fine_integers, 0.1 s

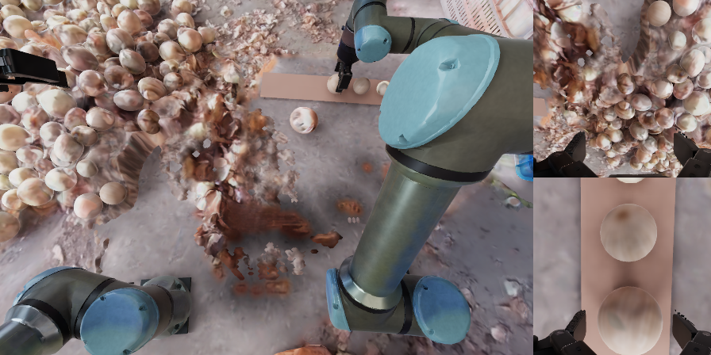R 691 -251 47, -1 0 -100, -99 12 1, 87. L 374 375 428, 51 0 -86, -4 100 -2, 88. Camera 92 25 735, 34 -2 -94, -4 -100 0
69069,-25079,4748,20850,-23472,-117,8718,37413,37546,42843,-601,26037,-169,8759

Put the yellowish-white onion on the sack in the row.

68173,-25943,9563,20870,-23494,-68,8722,37414,37546,42843,-601,26037,-169,8760
